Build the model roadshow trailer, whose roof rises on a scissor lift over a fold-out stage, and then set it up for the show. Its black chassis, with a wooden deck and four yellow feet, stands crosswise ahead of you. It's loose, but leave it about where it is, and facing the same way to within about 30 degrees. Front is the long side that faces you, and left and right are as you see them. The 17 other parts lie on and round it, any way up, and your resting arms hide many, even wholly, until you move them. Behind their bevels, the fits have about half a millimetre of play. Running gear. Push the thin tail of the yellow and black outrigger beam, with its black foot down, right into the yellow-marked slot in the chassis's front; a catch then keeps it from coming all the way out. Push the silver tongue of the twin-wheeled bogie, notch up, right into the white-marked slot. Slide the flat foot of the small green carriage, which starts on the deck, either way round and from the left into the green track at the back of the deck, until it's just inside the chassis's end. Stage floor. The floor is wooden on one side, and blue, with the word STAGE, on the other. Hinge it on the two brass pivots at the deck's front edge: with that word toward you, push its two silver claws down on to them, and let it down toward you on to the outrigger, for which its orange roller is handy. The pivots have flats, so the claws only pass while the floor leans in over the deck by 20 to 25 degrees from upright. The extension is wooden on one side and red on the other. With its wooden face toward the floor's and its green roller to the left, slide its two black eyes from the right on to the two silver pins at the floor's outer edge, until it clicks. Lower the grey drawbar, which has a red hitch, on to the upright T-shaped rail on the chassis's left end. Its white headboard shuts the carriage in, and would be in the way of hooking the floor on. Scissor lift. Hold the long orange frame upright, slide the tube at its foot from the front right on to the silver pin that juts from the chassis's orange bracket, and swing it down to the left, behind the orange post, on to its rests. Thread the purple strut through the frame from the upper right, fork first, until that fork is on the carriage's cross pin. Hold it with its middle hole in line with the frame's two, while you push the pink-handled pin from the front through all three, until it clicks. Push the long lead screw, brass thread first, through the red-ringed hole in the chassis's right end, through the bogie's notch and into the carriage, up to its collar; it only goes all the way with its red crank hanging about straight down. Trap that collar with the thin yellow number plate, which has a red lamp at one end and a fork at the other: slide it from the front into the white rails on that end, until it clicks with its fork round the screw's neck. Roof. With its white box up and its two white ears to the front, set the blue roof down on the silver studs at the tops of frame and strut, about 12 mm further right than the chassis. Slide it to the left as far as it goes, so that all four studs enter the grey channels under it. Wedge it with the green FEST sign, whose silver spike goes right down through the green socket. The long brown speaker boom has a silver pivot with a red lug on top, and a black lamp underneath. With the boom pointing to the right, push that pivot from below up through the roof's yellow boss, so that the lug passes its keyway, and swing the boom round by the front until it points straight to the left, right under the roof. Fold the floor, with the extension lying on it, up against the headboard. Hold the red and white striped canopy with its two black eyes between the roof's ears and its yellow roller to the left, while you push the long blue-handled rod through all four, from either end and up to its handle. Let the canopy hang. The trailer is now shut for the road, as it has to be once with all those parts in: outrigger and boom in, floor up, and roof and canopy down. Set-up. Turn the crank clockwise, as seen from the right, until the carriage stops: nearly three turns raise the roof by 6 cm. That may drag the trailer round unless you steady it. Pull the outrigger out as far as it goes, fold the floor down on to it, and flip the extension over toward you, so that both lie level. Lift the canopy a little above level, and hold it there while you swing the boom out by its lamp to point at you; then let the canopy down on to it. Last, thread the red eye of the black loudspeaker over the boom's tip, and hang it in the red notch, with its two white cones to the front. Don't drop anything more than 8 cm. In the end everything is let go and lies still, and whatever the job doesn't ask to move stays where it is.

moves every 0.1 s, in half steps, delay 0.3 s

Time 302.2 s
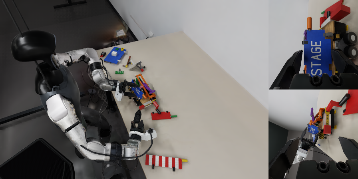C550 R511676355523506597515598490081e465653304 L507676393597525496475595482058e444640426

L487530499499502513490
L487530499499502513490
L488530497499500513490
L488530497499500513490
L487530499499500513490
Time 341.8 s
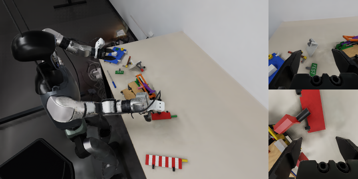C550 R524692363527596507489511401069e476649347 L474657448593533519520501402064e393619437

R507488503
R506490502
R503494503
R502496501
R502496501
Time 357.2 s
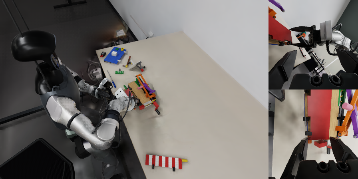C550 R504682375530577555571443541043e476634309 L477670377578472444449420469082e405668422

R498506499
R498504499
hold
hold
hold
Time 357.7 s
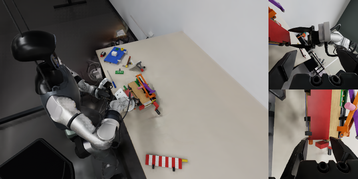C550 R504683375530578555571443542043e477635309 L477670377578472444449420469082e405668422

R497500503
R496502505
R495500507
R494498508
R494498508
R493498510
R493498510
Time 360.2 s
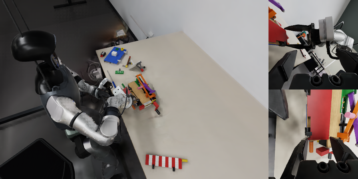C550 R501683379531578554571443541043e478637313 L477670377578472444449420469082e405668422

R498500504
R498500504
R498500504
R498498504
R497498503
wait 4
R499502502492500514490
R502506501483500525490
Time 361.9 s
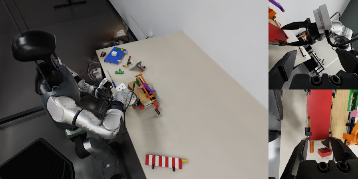C550 R502685380513590542581466548043e481634319 L477670377578472444449420469082e405668422

hold
hold
hold
R498500499501500503514
R498500499501500503514
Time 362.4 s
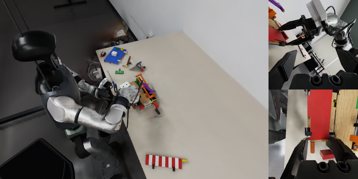C550 R502685380503593537584478549043e482634323 L477670377578472444449420469082e405668422

R498500499499500502512
R505502493
R508500492
R507500494
R505498498
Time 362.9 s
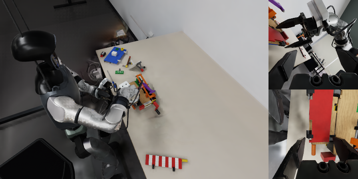C550 R500686380501593537584479550055e482633323 L477670377578472444449420469082e405668422

R503484493
R501468487
R497458486
R496456489
R496472494
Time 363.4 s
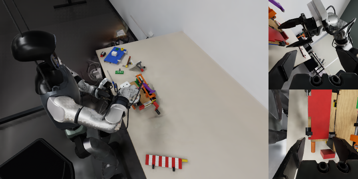C550 R502684378502593536585479549055e482632323 L477670377578472444449420469082e405668422

R496488498
R497496503
R497498501
hold
hold
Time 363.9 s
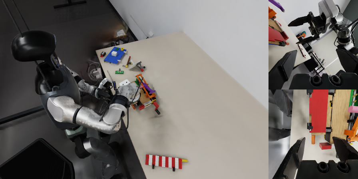C550 R501678377502593536584479550055e482629320 L477670377578472444449420469082e405668422

hold
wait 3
R492496518515506505500 L522494520513492506460
R484492537531510509500 L543488541525484513460
R486490531527508507500 L537488536520486509462
R490484533530510506500 L540486539519484511482
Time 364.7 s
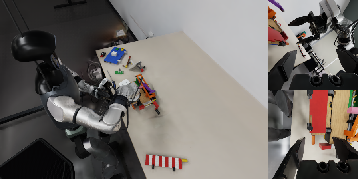C550 R500678379501591541585478547055e482630320 L479670378580476445451420464059e406667424

R489480536534512508500 L549488547525478513493
R490476539541518511500 L555484559534474517500
R495468537542520509500 L552486562532472521500
R501464529542522509500 L545490563532472522500
R506460522542524509500 L542490564530472522500
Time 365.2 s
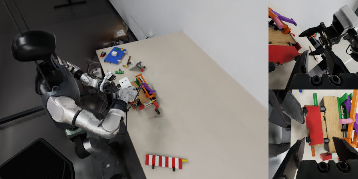C550 R498676385500580560591475533055e480635317 L488667387588493452463426444031e409662429

R515462511540528509500 L537492566530472522500
R517460505538530508500 L532494568530470522500
R523458497536532507500 L524496569531470524500
R526460491534532506500 L522498570531470524500
R530462480532534507500 L517498573528470525500e514482508
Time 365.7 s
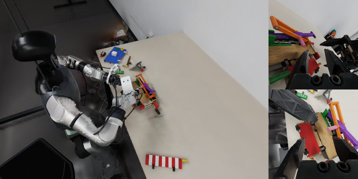C550 R501669388512559580597476503055e476641311 L497667401594521475492440420031e414655434

R531464474530536506500 L512500573528470525500e513486506
R534468462528538506500 L509498576528470525500
R535470459526538505500 L505498579530470526500
R537470449525540502500 L501502579529470528500
R536474442523540503500 L496502579529470528500
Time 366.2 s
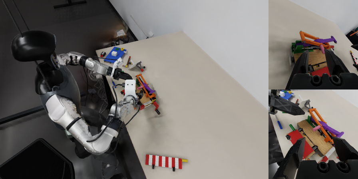C550 R507664382530544584595483475055e471644305 L500668412592540497516458410031e418651436

R533476434521542502500e463490460 L492508575529472530500
R533478429519542502500e462486462 L488508573526472531500e519492497
R519480456515526500500 L490506552517480521500e513504495
R515484454513526499500 L494500550516482518500
R517488440511530500500 L491498555519480521500
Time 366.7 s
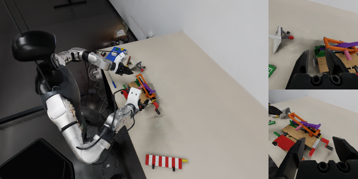C550 R516661367556534576582491443055e463644297 L499670426579557525539485409031e422646437

R514494443508528501500 L494498545515484520500
R514486443507528499500 L491508540516486522500
R512490438507530499500 L491508540516484524500e523506488
R511494439506528501500 L492506538515486522500e523510486
R507488468505516498500 L492508543518484523500
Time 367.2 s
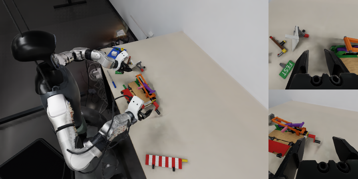C550 R519659355570530564568497427055e456643292 L497672434566564539549503413031e426645436

R503490488503506499500 L490508552525482528500
L496506535519488521500
R496504498 L494510534519488521500
R496506498 L497510532518488519500e526506481
R496506498 L502508531520490520500e529508478
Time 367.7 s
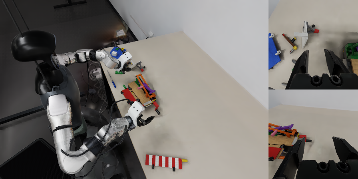C550 R521658348578528556559499419055e453642290 L496676440549570553553525419031e432646433

R498504499 L498500530515490511500
L500496530515490506500
L504492526515492505500
L506494527518492508500
L507496525518492508500
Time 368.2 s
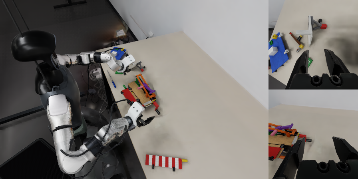C550 R521658348578529556558499419055e453641289 L495679443538569562552540425031e437647429

L505498524518492508500
L502494520514494504500
L503490514507496499500
L504488511
L505488509
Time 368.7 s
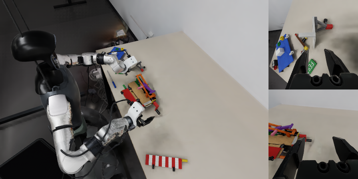C550 R521658348578529556559499419055e453641289 L496681446531563571552552432031e439646427

L503488508
L502488510
L501490507
L502492505
L501496503
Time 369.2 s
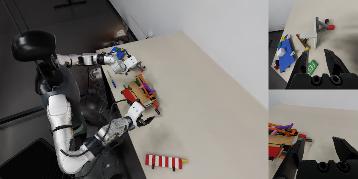C550 R521658348578529556559499419055e453641289 L496680447531562572552552432031e440646427

hold
hold
hold
L503510508499500502500
L504518515
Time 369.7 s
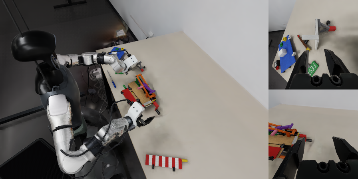C550 R521658348578529556559499419055e453641289 L497679448531562572553552433031e440646427

L505522518501498503500
L507520514
L509516510
L506514511
L505514509
L504512511
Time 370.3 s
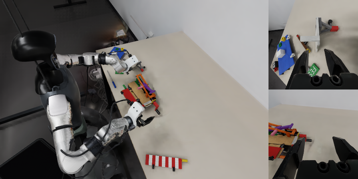C550 R521658348578529556559499419055e453641289 L498683451529562573554552434031e441645426

L507512509
L506508507
L504506502
hold
hold
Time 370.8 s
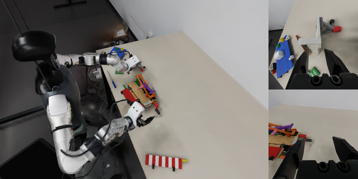C550 R521658348578529556559499419055e453641289 L499685453529562573554552434031e442645425

hold
hold
hold
L500500500500502500469
L500500500500500500469
L500500500500500500483
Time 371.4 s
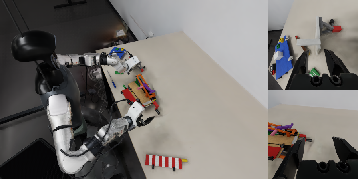C550 R521658348578529556559499419055e453641289 L499685453529562573554552434031e442645425

hold
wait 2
L498472499
L498444499
L499452497
L501478494
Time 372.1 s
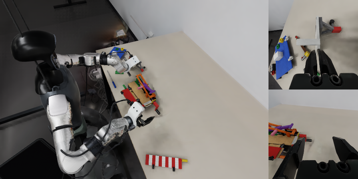C550 R521658348578529556559499419055e453641289 L499684454529561573553553434004e442644425

L500496496
hold
hold
hold
hold
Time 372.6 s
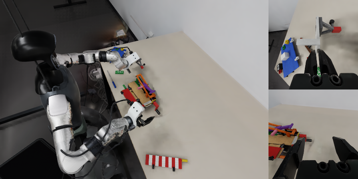C550 R521658348578529556559499419055e453641289 L499678453529561573553553434004e442642426

hold
hold
hold
R514508517496492505526 L488484523505496498497
R530518532492484509526 L476468546510492498497
R538530543488480517515 L466458564513490495497
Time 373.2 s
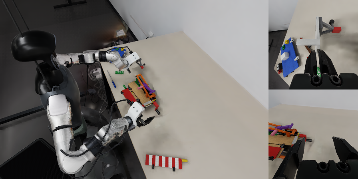C550 R521658348578529556559499419060e455642291 L499678454529562573554553434004e441642428

R524534526489486515500 L479474539508494497497
R510528526487486514500 L480474537508494497497
R505514535486482512500 L474468545510492498497
R505504548486478512500 L466456564515490496497
R502510531487484510500 L480468541511494496497
